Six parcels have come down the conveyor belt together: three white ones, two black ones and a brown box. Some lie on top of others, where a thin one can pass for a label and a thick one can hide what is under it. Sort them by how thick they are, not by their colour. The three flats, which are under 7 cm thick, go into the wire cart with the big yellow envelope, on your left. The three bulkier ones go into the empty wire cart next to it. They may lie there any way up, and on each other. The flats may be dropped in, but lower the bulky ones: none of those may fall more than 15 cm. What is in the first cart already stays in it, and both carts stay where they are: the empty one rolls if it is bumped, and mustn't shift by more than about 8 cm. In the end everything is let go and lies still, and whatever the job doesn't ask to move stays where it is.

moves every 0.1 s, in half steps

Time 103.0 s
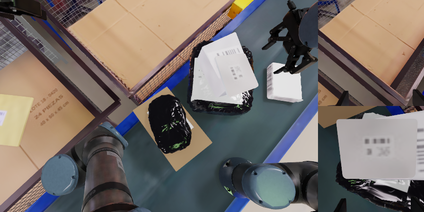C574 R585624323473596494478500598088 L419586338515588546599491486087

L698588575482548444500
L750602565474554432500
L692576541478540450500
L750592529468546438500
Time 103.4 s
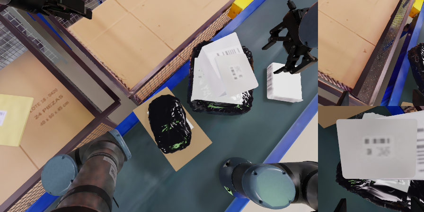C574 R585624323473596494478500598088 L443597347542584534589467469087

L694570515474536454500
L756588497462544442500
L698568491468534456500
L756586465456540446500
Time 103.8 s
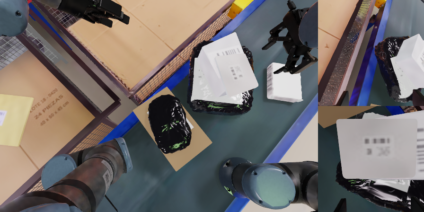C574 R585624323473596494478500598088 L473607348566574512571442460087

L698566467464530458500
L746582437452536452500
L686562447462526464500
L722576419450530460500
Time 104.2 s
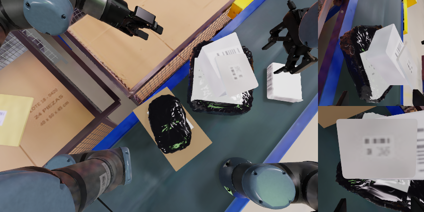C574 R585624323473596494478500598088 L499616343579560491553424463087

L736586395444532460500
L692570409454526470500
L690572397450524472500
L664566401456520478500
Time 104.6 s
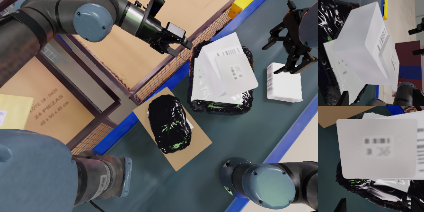C574 R585624323473596494478500598088 L524624332585544471538411475087

L632556414462516482500
L592540436472512488500
L556526460482508494500
L530514478490504496500
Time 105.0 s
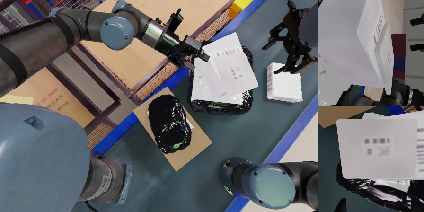C574 R585624323473596494478500598088 L536630324585535461532407484087

L514506490
L508502496
L504500498
hold
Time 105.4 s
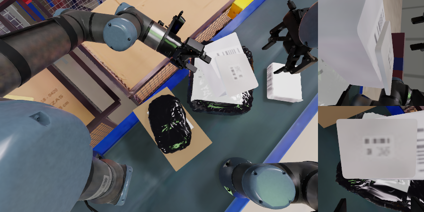C574 R585624323473596494478500598088 L538630323585534460531406486087

hold
hold
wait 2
R500510500500500496489 L502500496500500502492
R498518500502500490489 L504500492500500502492
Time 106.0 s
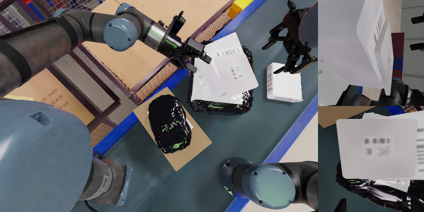C574 R585624323474596494478500598088 L538630322585534460531406486087

R498526500502500486489 L506500488500500502492
R496530500504500484490 L508502486
R496532500504500484500 L508502484
R498530500504500486500 L508502486
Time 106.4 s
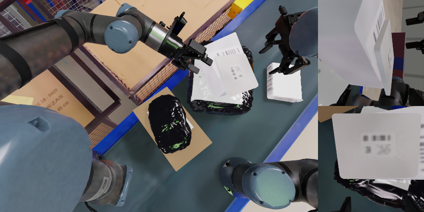C574 R585627323479598496478500598077 L539631321585534460531406486079

R498528498502500486500 L506502486
R498526498502500488500 L506500488
R498522498502500488500 L506500488
R498518498502500490500 L504500490
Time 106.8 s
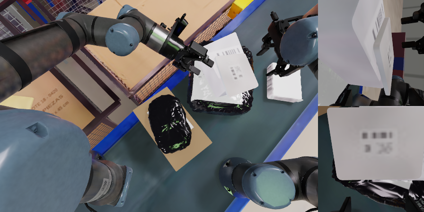C574 R585630323485599497478500598077 L540631320585534460531406486079

R498516498502500492494 L504500490500500500495
R500516500502500492494 L504500492500500500495
R500516500500500494494 L504502492500500500495
R500514500500500494490 L504502492
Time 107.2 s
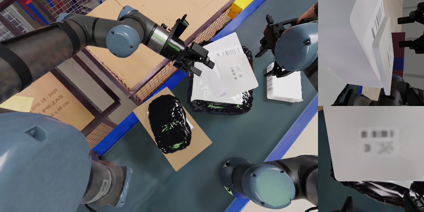C574 R585632324488599498478500598072 L540631319585534460531406486075

R500514498500500494500 L502502492
R498512498500500494500 L502500492
R498512498500500494500 L502500492
R498512498 L502500494
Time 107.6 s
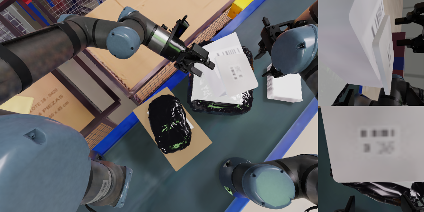C574 R584633324490599498478500598067 L541631319585534460531406486074

R500512498500500494500 L502500494
R500510498 L502500494
R500510498502500494500 L502500494
R500510498 L502500494
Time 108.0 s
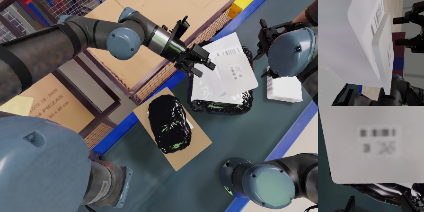C574 R584634323492600498478500598067 L541631318585534460531406486074

R500510500 L502500494
R500510500500500496500 L502500496
R500510500500500496500 L502500496
R500510498 L502500496
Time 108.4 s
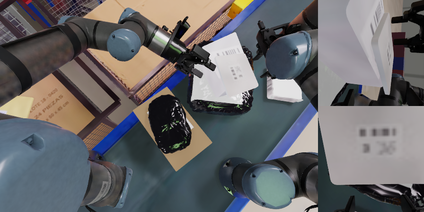C574 R584635324494600499478500598067 L541631317585534460531406486074

R500508498
R500506498
R500504498
hold
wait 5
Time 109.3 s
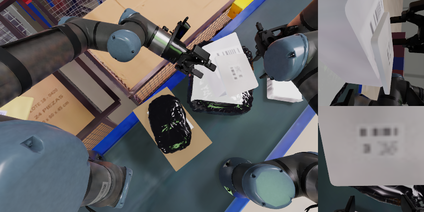C574 R584636323495600499478500598067 L541631317585534460531406486074

hold
R488500498 L502502500
R476500496 L506502498
R466500492 L508504498
R458500492 L510504496
R454500490 L510506496
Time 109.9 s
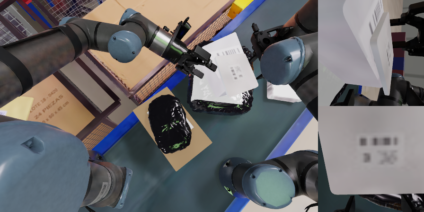C574 R581636323495600499478500598067 L542631317585534460531406485074

R452500490 L510506496
R452500488 L510506494
R452500488 L510506494
R462500490 L508506496
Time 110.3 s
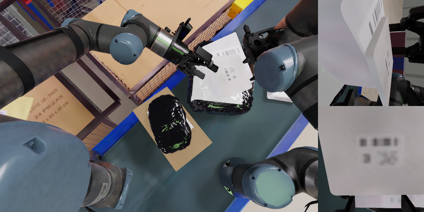C574 R575636321495600499478500598067 L543631316585534460531406485074

R464500490 L508506496
R464500492 L510506496
R472500494 L508506496500500500460
R480500496 L506504496500500500460
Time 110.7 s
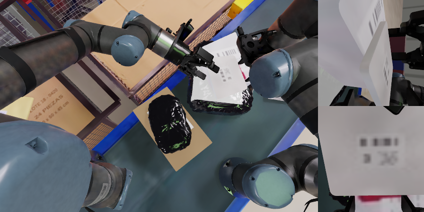C574 R571636320494600499478500598067 L544632316585535460531406485074

R488500496 L504504498500500500460
R494500498
L500502500500500500460
L500502500500500500460
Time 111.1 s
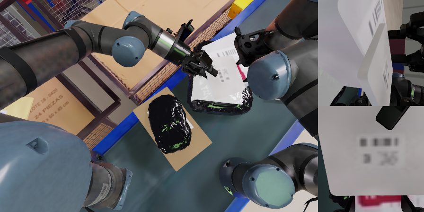C574 R569636320495600499478500598067 L545632316585535460531406485034

L500502500500500500466
L500502500500500500466
L500502500500500500477
L500502500500500500489
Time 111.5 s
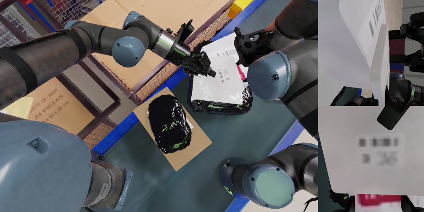C574 R570636320495600499478500598067 L545632316585534460531406485011

L500502500500500500490
L500500500500500500490
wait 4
R504488502 L496488500
R510478502 L492478502
R514466504 L490466504
R518460504 L488456508
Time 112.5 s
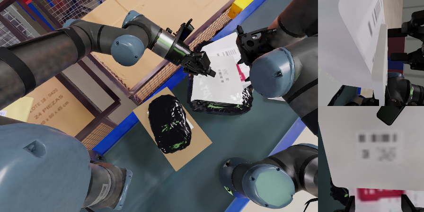C574 R571634320495600498478500598067 L544631316585534460531406486009

R518454504 L486452510500500500491
R520454504 L486450510500500500492
R520452504 L486448510500500500494
R520452504 L486446508502500500494
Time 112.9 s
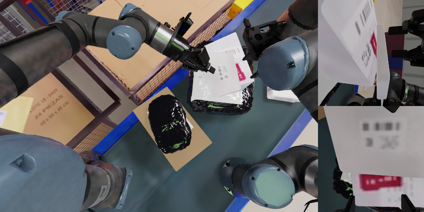C574 R573629321495600498478500598067 L543625316585534459531406486005

R516460504 L488456508502500498495
R512472502 L492466506502500498495
R506482502 L494478504502500498495
R504490500 L498486504
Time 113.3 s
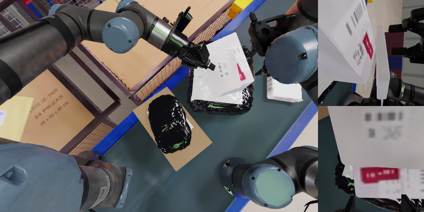C574 R574625321495600498478500598067 L541621317585534459531406486005

R502494500 L498490504
R500496500 L500494504
L500494502
L500496502
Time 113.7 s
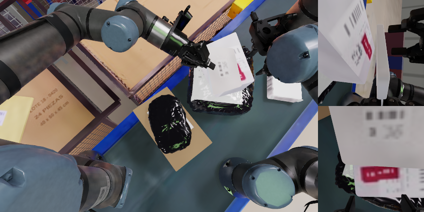C574 R575625321495600498478500598067 L541621317585534460531406485005

hold
hold
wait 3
L478492510502496504495
L420470534510490514495
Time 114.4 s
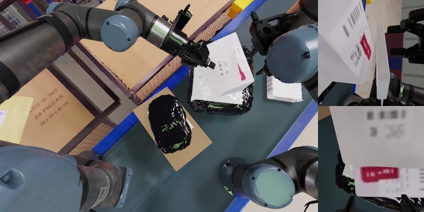C574 R575624321495600499478500598067 L541620318585534460531406485005

L338442557520480526495
L260418565528472542495
L290428553526476536495
L260422535526472544495
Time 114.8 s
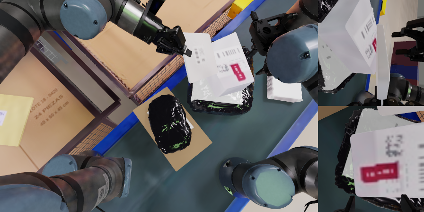C574 R575624321494600499478500598067 L518612325583549472544413480005

L266428511522472544495
L296440497518474540495
L350456491512482530495
L408474490508488518495
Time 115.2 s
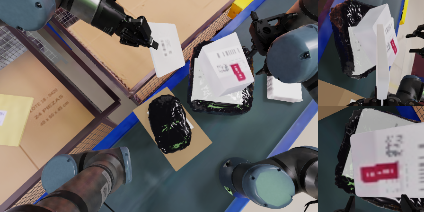C574 R575624321494600499478500598067 L494605326576563485560423478005

L450486492504494510495
L476494496
L488498498
L494500500
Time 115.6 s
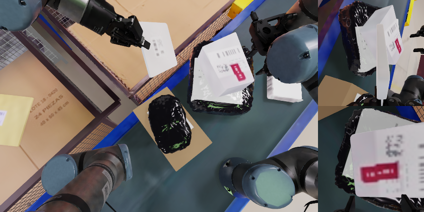C574 R575624321495600499478500598067 L490603326574566487562425479005

L498500500
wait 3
L486508506500498504495
L442532520504492512495
L370568538508482526495
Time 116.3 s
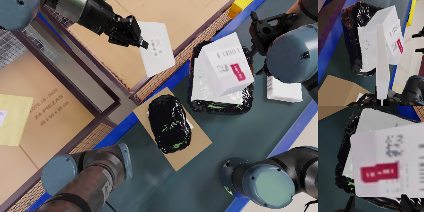C574 R575624321495600499478500598067 L487604326573567488564426479005

L284608549510470544495
L308596541508474540495
L242618535506464554495
L300588521504472540495
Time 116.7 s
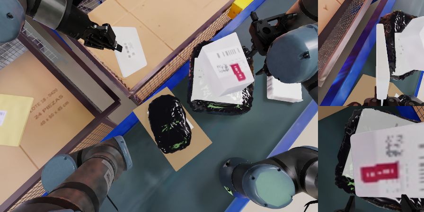C574 R575624321495600499478500598067 L467615332563578498576437483005

L230608505500462554495
L290582497500470542495
L220600471494458556495
L282576471494466544495
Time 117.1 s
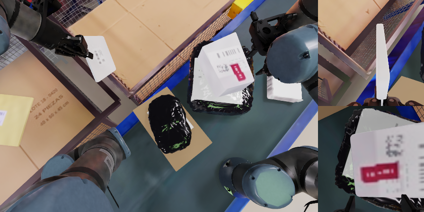C574 R575624321495600499478500598067 L434628332543590506590457496005

L220590435490454558495
L286566441490464544495
L240574403484454554495
L304554417486464542495
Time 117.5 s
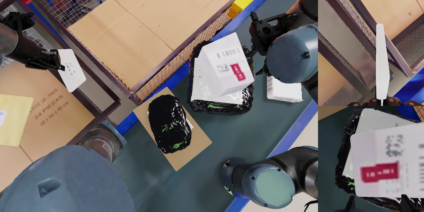C574 R575624321495600499478500598067 L405637325522597508596477513005

L274556381482456548495
L275550355478452550495
L320538377482460540495
L338530373480462536495
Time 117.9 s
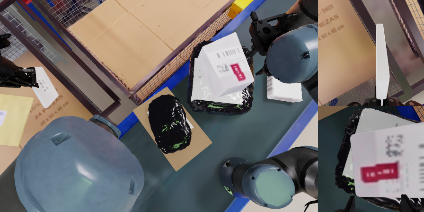C574 R575624321495600499478500598067 L381642313504600504595495530005

L382522396484470528495
L420514424488480518495
L452510452492486512495
L476506472496492506495
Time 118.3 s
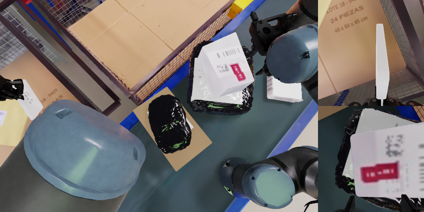C574 R575624321495600499478500598067 L368644302493600497591507540005

L488504486
L496504494
L498502496
hold
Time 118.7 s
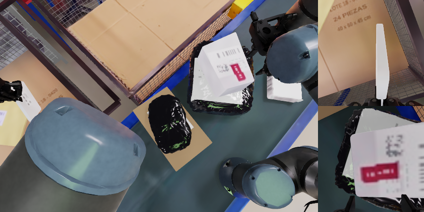C574 R575624321495600499478500598067 L366644300492600496590509542005

hold
hold
L502500502500502500540
L502500502500502500540
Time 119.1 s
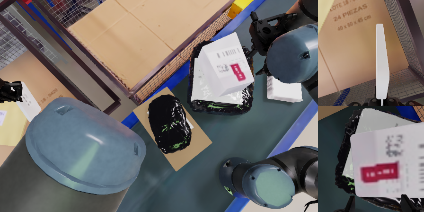C574 R575624321495600499478500598067 L366645300492600496590509542005

L502500502500502500540
L500500502500502500540
L500500502500500500540
L500500500500500500540
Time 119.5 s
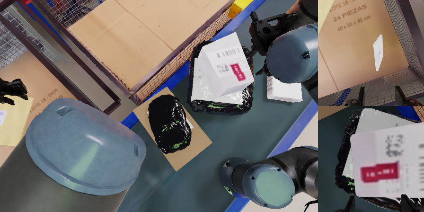C574 R575624321495600499478500598067 L366645300492600496590509542045

L500500500500500500530
L500500500500500500530
L500500500500500500520
L500500500500500500505
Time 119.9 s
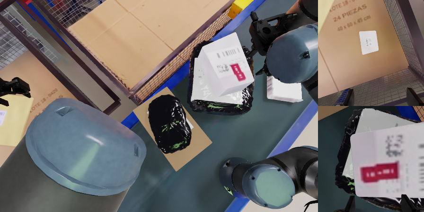C574 R575624321495600499478500598067 L366645300492600496591509542074

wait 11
R496498498
R482496492
R462494482502502500500
R436492468504504500500
R414490452504506500500
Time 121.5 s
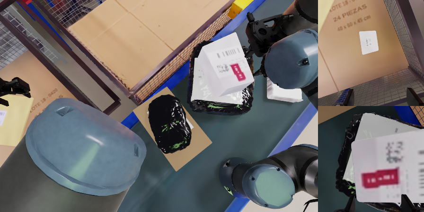C574 R571624320494600499479499598067 L366645300492600496591509542074

R394490436506508502500
R380490420506508504500
R370490404506510506500
R368494388504510508500
